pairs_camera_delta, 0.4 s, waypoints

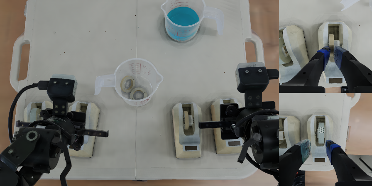R 184 37 638, 3 -14 99, 100 -6 -4, 22. L -131 52 685, 8 -15 99, 99 10 -7, 6. Camera 733, -3 -29 -96

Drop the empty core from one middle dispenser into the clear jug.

R: position x=-2 y=-6 z=-25 rotation rx=-0.2 ry=-0.1 rz=-0.1 grip=+1 | L: position x=-2 y=-4 z=-9 rotation rx=+0.0 ry=+0.0 rz=-0.1 grip=-6
